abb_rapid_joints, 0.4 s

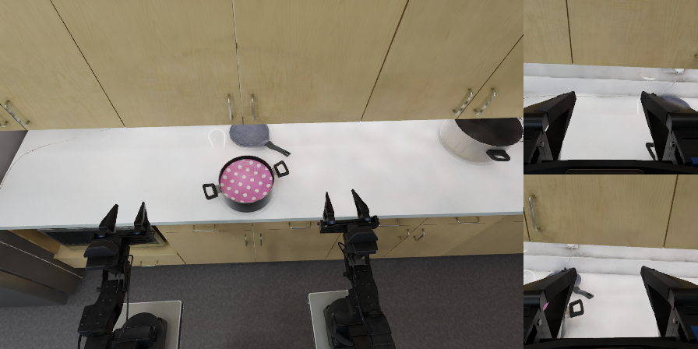R joints 1 -56 68 0 -16 -3, 298 -290 452, 100 0 5, 0 -100 6, 68. L joints 1 -56 67 1 -15 -2, 299 295 453, 100 1 3, 1 -100 2, 68. Camera -86 -48 1179, 54 -3 -84, -7 -100 -1
T_ROB_R: MoveAbsJ [0.8,-56.0,68.0,-0.1,-16.4,-3.3], vmax, fine, tool0;
T_ROB_R: g_MoveTo 67.7;
T_ROB_L: MoveAbsJ [1.0,-55.5,66.7,0.8,-14.9,-1.7], vmax, fine, tool0;
T_ROB_L: g_MoveTo 68.2;

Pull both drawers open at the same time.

T_ROB_R: MoveAbsJ [1.7,-51.4,70.6,1.2,-18.3,-3.7], vmax, fine, tool0;
T_ROB_R: g_MoveTo 11.7;
T_ROB_L: MoveAbsJ [-0.7,-50.3,69.0,-0.5,-16.6,-1.5], vmax, fine, tool0;
T_ROB_L: g_MoveTo 11.6;
